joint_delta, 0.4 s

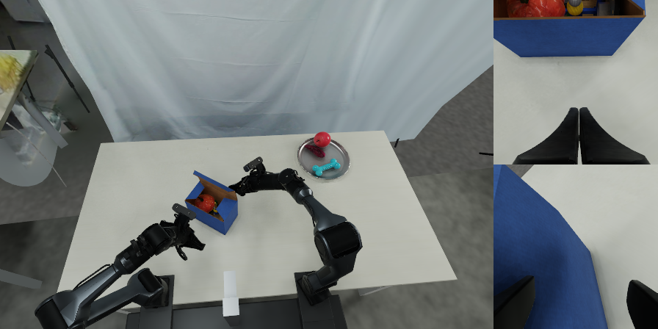R joints -7 93 -61 64 42 -59, 333 -17 204, 29 74 -61, 67 -61 -43, 72. L joints -51 52 -41 6 59 -17, 154 149 181, 37 -23 -90, -51 -86 1, 0. Camera -149 -11 1054, 56 -4 -83, -3 -100 3

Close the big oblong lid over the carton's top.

R619465595575370487501
